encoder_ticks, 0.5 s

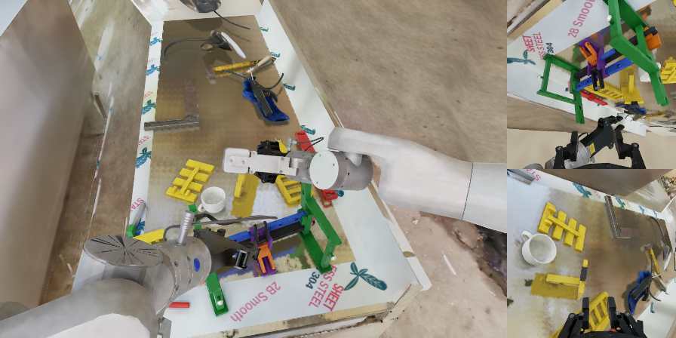R joints 117 27 -120 -88 65 26 4, 617 -10 185, 72 42 -56, 67 -20 71, 23. L joints -145 52 111 -124 18 -39 -45, 378 63 255, 55 -41 -73, 56 83 -4, 47. Camera 121 71 694, 68 -10 -73, -15 -99 0
3380,2356,681,1048,2785,2346,2088,23,401,2639,3306,636,2251,1606,1537,47

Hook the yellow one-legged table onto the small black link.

3283,2289,756,1121,2889,2439,2003,23,411,2642,3295,635,2249,1604,1527,48
